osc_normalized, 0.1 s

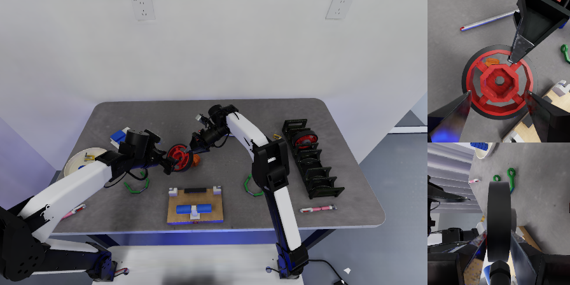R 373 37 168, -28 81 -51, 36 -41 -84, 24. L 335 103 184, 55 -49 -68, -63 -78 5, 63. Camera -126 -53 815, 64 -1 -76, -1 -100 0

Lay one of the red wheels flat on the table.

[0.000, 0.000, 0.000, 0.000, 0.000, 0.000, 1.00, 0.000, 0.000, 0.000, 0.000, 0.000, 0.000, -0.45]
